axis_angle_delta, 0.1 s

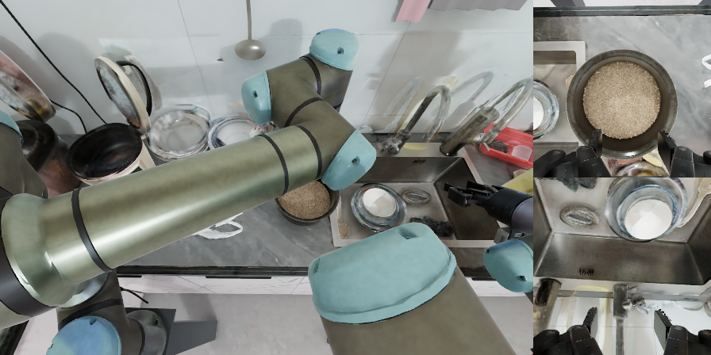R 390 -507 377, 74 8 -66, -11 99 0, 60. L 431 -96 423, -1 0 -100, 0 100 0, 60. Camera 68 -4 943, 51 3 -86, 3 -100 -2

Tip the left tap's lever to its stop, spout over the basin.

right position: -0.7 -0.2 0.3; rotation: -0.43 0.60 -0.68 0.6; gripper: 6.0
left position: 0.0 0.0 0.0; gripper: 6.0
